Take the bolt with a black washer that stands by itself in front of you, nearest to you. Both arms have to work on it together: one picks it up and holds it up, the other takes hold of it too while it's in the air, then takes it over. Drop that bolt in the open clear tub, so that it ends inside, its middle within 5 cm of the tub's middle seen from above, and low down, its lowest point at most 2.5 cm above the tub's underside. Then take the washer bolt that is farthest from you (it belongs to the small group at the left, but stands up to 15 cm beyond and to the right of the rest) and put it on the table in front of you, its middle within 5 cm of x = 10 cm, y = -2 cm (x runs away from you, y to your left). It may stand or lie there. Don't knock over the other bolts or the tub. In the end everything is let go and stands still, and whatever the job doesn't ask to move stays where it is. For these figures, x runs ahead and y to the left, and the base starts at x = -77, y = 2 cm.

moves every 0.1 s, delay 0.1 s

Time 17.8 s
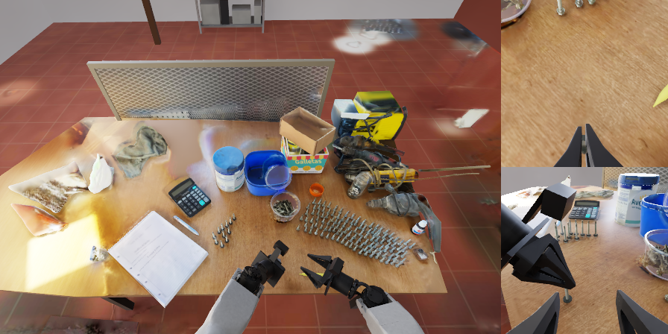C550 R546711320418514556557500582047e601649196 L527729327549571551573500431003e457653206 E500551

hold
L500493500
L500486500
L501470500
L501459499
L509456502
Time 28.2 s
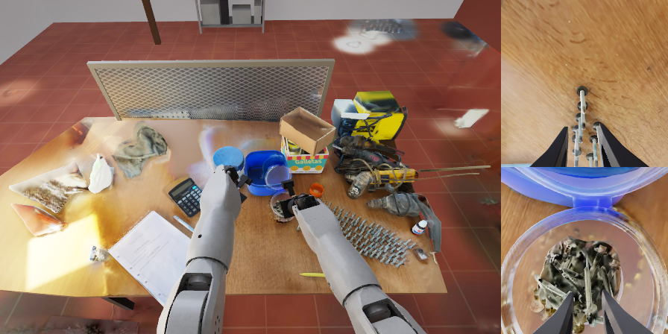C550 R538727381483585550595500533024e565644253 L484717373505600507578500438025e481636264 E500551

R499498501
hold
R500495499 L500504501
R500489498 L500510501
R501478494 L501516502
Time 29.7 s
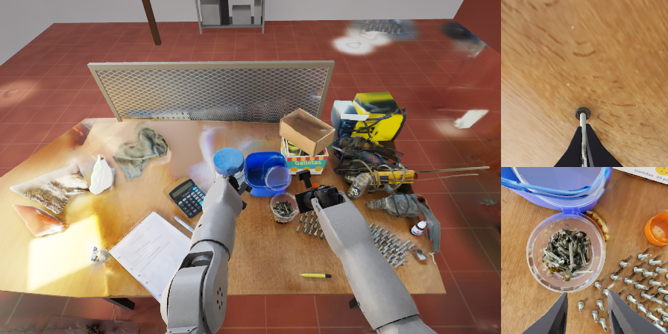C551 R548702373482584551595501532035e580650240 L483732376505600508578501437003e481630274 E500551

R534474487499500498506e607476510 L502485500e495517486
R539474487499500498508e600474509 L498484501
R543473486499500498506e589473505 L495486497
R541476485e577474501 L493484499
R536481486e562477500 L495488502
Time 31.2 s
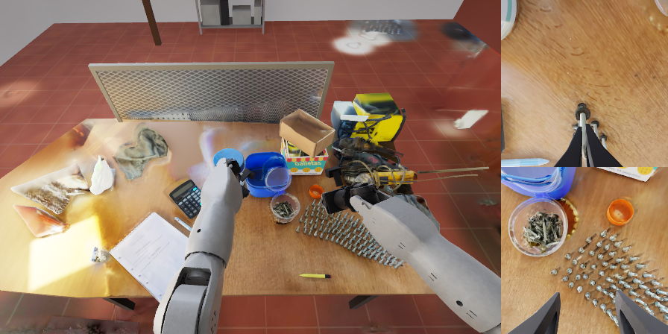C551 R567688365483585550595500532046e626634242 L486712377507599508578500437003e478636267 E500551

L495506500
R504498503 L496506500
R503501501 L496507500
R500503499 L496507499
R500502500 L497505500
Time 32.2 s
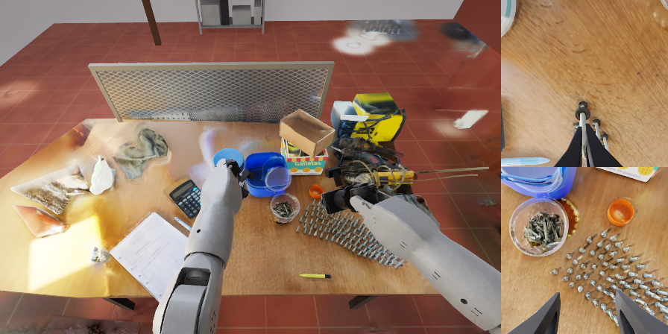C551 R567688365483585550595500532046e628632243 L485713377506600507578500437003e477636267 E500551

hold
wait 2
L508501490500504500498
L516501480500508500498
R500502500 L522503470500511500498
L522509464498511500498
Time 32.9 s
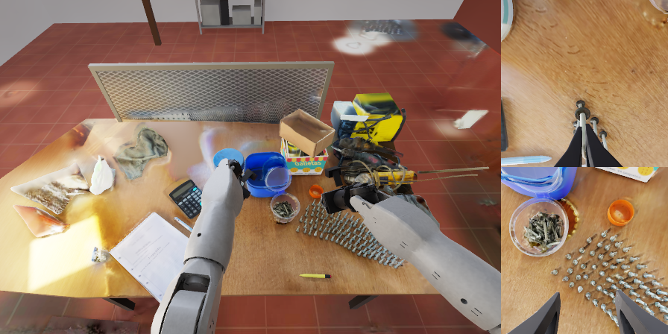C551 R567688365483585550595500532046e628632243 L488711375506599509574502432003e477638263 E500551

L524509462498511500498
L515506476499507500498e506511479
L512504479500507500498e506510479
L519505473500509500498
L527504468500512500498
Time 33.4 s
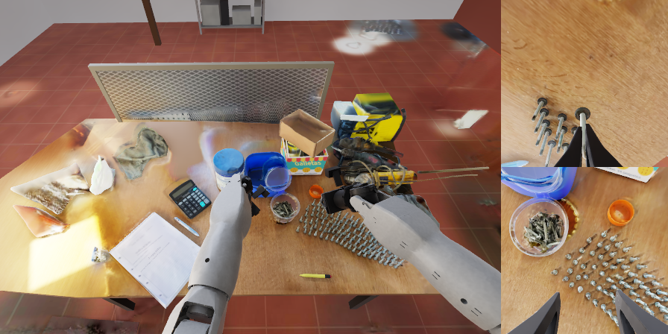C551 R567688365483585550595500532046e628632243 L497713361507600506562501422003e478644251 E500551

L517507476499508500498
L515511474498507500498
L518509473500509500498
L520507473500510500498
L522512468499510500498
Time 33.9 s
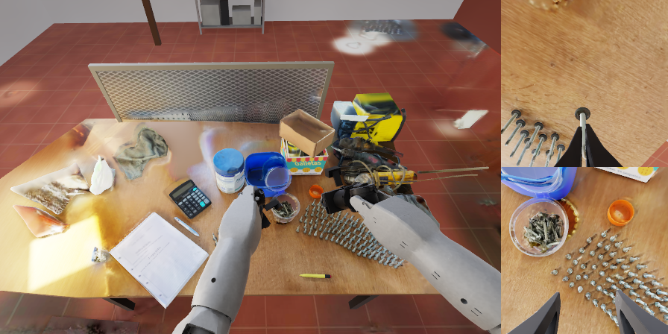C551 R567688365483585550595500532046e628632243 L506714350508600506549502413003e478648242 E500551

L522514467499510500498
L521512470499510500498
L520514471499509500498
L520515471500510500498
L516513476500508500498
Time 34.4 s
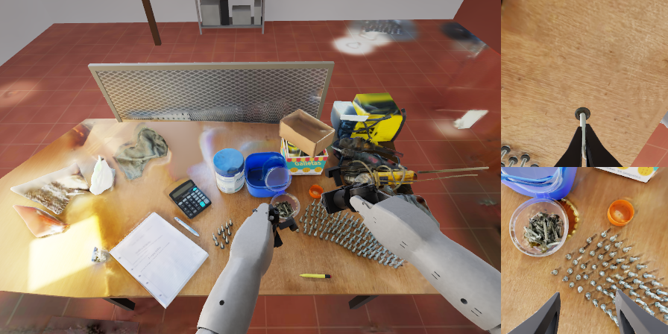C551 R567688365483585550595500532046e628632243 L517719337509600504534501406003e478650233 E500551

L510519483499505500498
L506524492e498502500
L503524496e497501504
L500520498
L499514502
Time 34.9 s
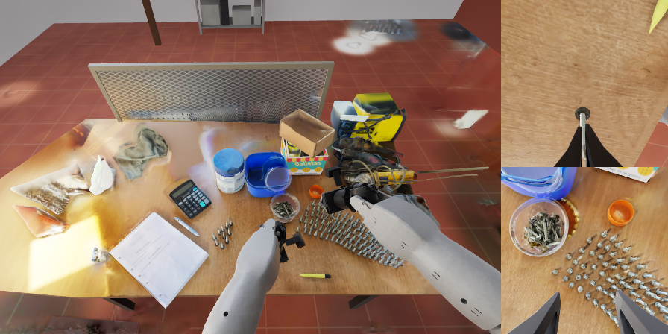C551 R567688365483585550595500532046e628632243 L521729329509600502528499404003e478651229 E500551

L501509503
L502506502
L503504501e495502505
L503502501500501500524e494502504
L501500502500501500524
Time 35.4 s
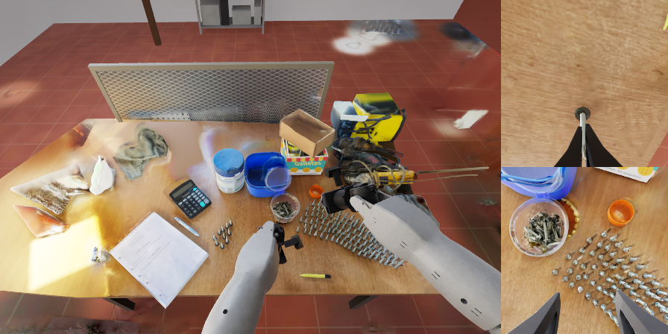C551 R567688365483585550595500532046e628632243 L522733329510600502527499404005e478651230 E500551

L497501503500500501518
L498501502
hold
hold
R500502500
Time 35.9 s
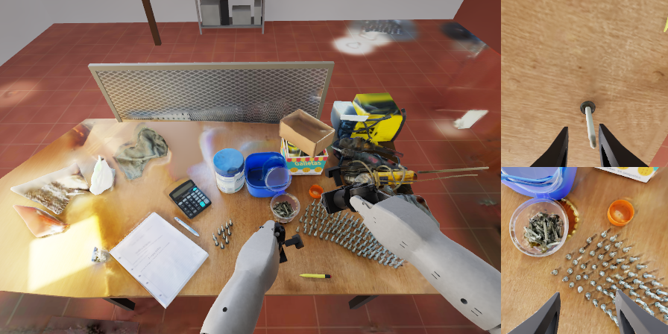C551 R567688365483585550595500532046e628632243 L521733330509600502527500404025e477651231 E500551

L500494500
L499487499
R500502499 L496477500
L492472499
R500502499 L485466498501500500518
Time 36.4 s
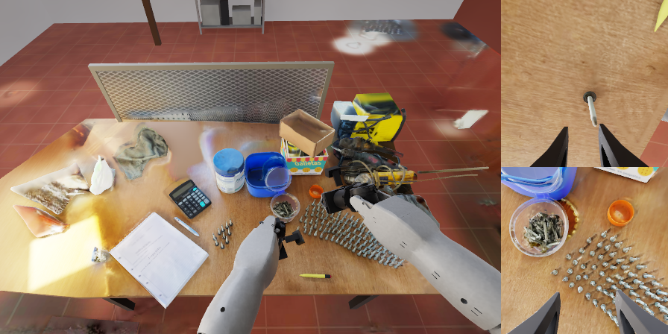C551 R567688365483585550595500532046e628632243 L521725331509600502527500404025e475651231 E500551

L479464498501500500518
L480472497500500500518
L484481497500500501510
L492493497500500501506
L498500496e502503495
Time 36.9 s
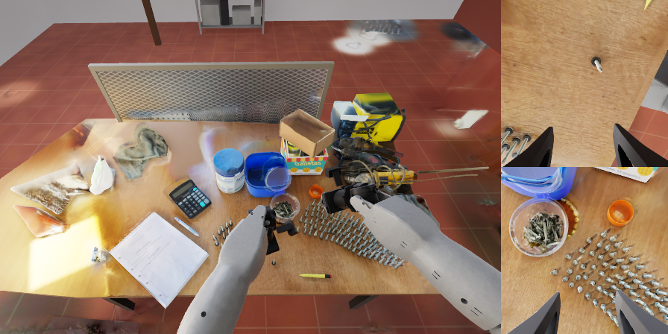C551 R567688365483585550595500532046e628632243 L512709332508600504528501404049e466652230 E500551

L502503496e506502495
L503504495
L502504495
L501504497
L500504497
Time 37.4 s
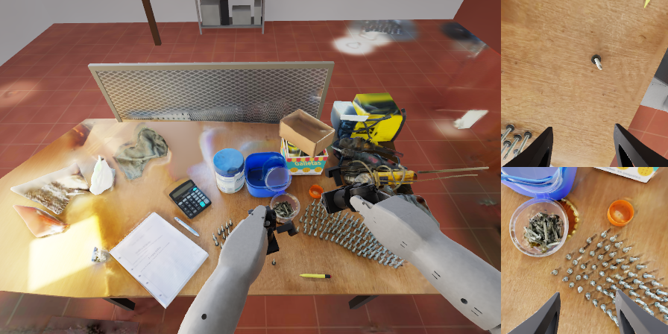C551 R567688365483585550595500532046e628632243 L512709331508600504528502404049e467652229 E500551

L500503498
L500502499
hold
hold
hold
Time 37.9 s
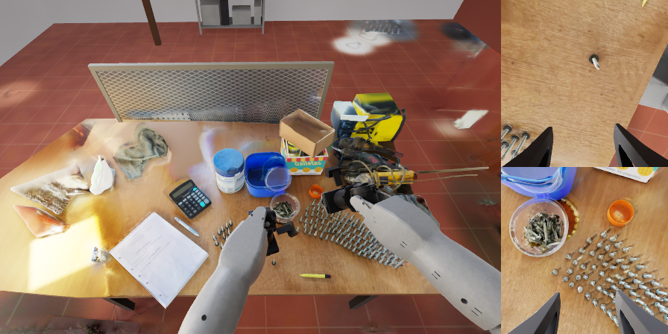C551 R567688365483585550595500532046e628632243 L512709330508600503527501404049e467652229 E500551

hold
hold
hold
R500502500
R500502500
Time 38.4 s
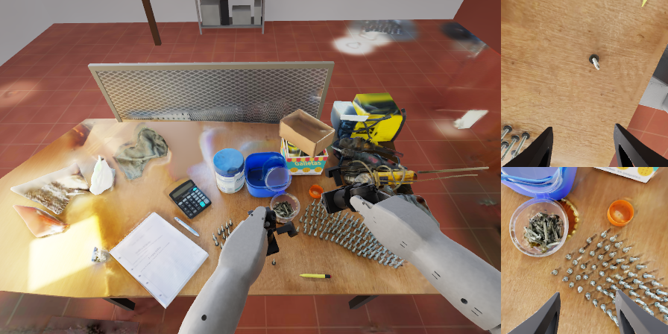C551 R567688365483585550595500532046e628632243 L512709330508600503527501404049e467652229 E500551

hold
hold
hold
hold
hold
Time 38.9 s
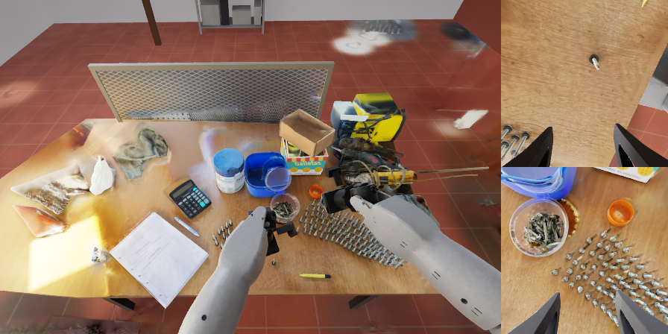C551 R567688365483585550595500532046e628632243 L512709330508600503527501404049e467652229 E500551

done
